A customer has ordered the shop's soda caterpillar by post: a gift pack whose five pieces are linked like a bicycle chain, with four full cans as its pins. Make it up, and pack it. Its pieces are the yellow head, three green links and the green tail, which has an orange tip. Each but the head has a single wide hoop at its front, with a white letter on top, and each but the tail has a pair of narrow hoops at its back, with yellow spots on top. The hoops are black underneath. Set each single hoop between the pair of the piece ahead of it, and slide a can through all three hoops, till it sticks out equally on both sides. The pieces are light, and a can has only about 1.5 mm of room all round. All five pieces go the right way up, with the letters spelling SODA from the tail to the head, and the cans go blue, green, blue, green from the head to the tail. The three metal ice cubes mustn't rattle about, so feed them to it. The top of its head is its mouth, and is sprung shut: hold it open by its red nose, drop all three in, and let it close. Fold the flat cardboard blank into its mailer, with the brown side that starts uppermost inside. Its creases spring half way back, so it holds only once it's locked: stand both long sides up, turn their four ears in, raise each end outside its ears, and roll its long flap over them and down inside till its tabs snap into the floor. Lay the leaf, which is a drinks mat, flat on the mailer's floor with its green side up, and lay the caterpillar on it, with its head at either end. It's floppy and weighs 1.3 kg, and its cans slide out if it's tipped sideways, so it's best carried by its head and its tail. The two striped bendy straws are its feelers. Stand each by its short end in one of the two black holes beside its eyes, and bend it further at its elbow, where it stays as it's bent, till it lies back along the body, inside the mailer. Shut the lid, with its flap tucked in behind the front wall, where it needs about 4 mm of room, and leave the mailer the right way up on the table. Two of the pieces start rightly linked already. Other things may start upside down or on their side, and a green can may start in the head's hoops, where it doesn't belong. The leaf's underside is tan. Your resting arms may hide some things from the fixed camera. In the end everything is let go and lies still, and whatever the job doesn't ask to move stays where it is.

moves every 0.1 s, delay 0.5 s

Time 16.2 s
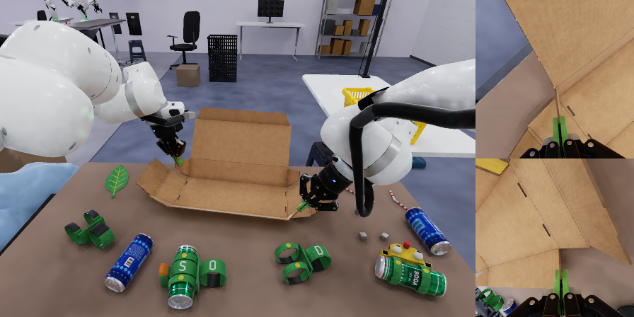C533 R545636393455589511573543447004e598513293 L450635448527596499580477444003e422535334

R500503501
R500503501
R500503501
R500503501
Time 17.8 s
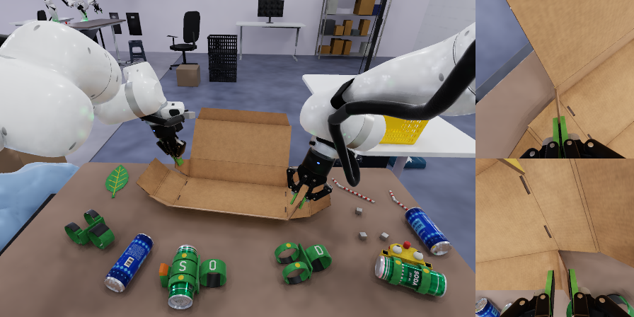C533 R544635397469595490587524456022e592516302 L450635448527596499580477444003e422535334

R547511510529498500510
R538530509531499498500
R521540505525500496500
R513536505518501497500
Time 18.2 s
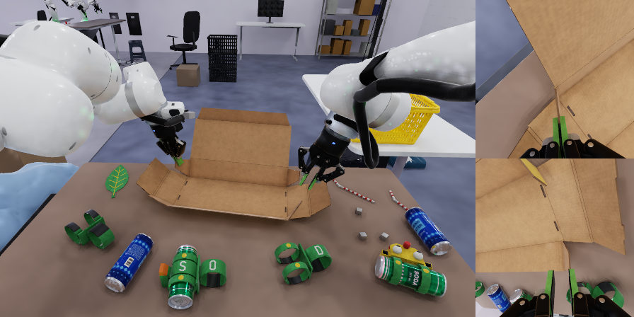C533 R551617400464593499587533462023e600513293 L450635448527596499580477444003e422535334

R502515505508500499500
R500505503
R498496502
R499497501
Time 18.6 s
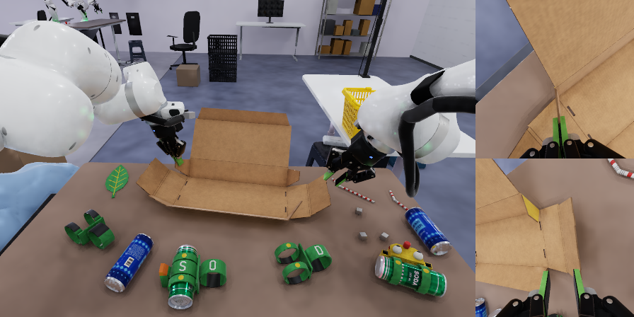C533 R571624403465586537588543482034e609511282 L450635448527596499580477444003e422535334

hold
hold
hold
hold
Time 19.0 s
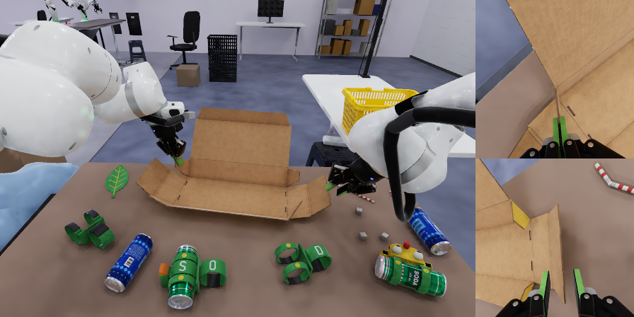C533 R572628405467583544589543485034e608511285 L450635448527596499580477444003e422535334

hold
hold
hold
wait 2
R495509508
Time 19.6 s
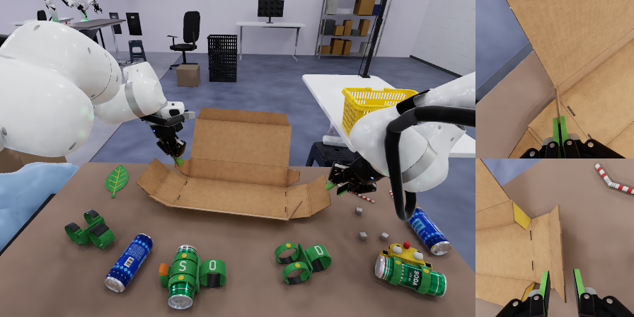C533 R571628405466584543589544485034e608511285 L450635448527596499580477444003e422535334

R490518515
R489525518
R491523516
R494507508501500501480
R494495504501500501480
R493489501501500500483
R492491499500500500493
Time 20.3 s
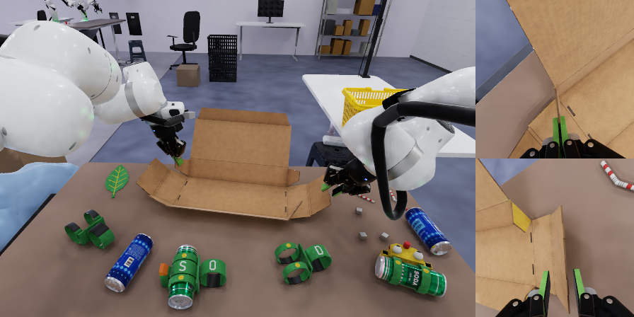C533 R568632408466584543589544485034e604512290 L450635448527596499580477444003e422535334

R495497499500500500486
R499499499500500500486
R502500499500500500489
hold
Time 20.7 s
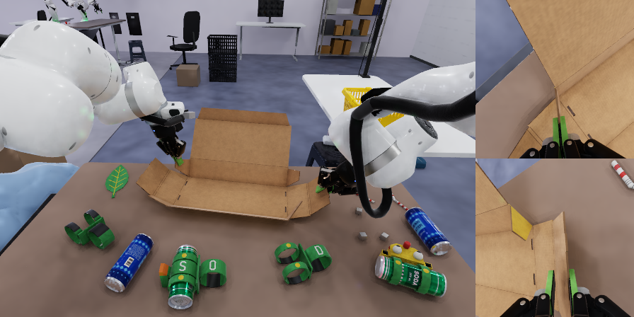C533 R565634411466583544589544485018e598513295 L450635448527596499580477444003e422535334

hold
hold
hold
hold
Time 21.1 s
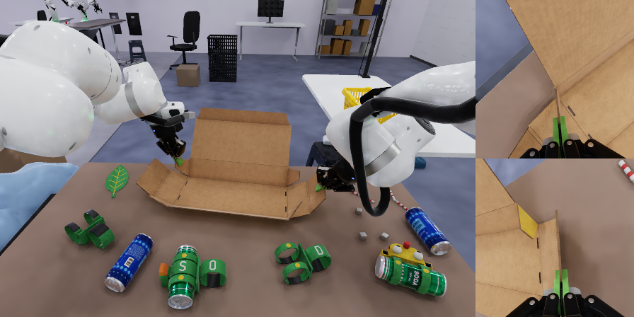C533 R563633411466583544588544485004e598513294 L450635448527596499580477444003e422535334

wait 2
R499498501500500498497
R498496501500500497497
R495492501499500495497
R492490501499500494497
